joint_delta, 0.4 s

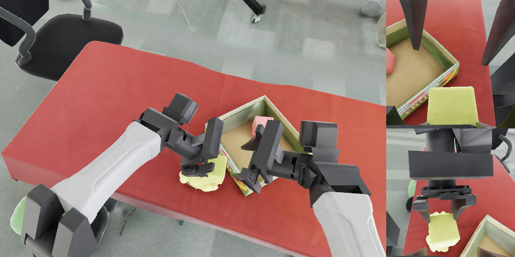R joints 12 106 96 -44 -54 -58, 413 -46 202, 17 86 -48, 98 -12 13, 74. L joints -16 117 102 -54 44 61, 408 36 127, 5 -74 -67, -100 -7 1, 49. Camera 151 2 770, 49 14 -86, 28 -96 0

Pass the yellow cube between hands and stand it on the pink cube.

R514512509461474455500 L487502533465519526457
